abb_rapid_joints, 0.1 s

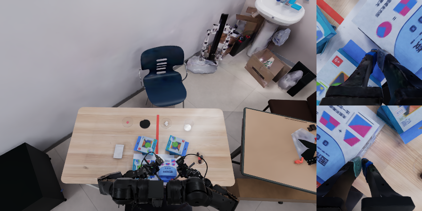R joints -22 57 -30 117 36 -6 -32, 177 -123 113, 41 37 -84, 61 -79 -5, 0. L joints -17 -38 73 115 -27 21 53, 180 14 110, 34 -36 -87, -77 -64 -3, 0. Camera -87 3 1370, 50 1 -86, 1 -100 0
T_ROB_R: MoveAbsJ [-21.5,57.0,-29.6,117.2,36.0,-6.0,-32.1], vmax, fine, tool0;
T_ROB_R: g_MoveTo 0.0;
T_ROB_L: MoveAbsJ [-17.5,-37.9,72.6,115.4,-26.7,21.3,53.5], vmax, fine, tool0;
T_ROB_L: g_MoveTo 0.0;

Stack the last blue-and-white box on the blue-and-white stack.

T_ROB_R: MoveAbsJ [-21.3,55.9,-30.1,118.1,36.5,-4.8,-31.4], vmax, fine, tool0;
T_ROB_L: MoveAbsJ [-15.8,-36.4,71.1,116.0,-25.9,19.3,52.9], vmax, fine, tool0;
